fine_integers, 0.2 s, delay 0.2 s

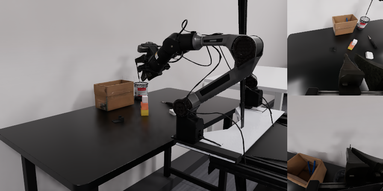R 599 -68 233, 91 34 -24, 33 -94 -9, 8. L 221 270 216, 73 -17 -66, -22 -97 0, 24. Camera -480 1046 392, 66 -72 -24, -73 -68 1
59853,-6759,23341,-22618,-3008,-17397,752,22072,26953,21647,27651,-3122,12436,2405

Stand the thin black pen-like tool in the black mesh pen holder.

58729,-6186,18062,-22301,-3131,-17698,0,22085,26952,21662,27653,-3126,12441,2440
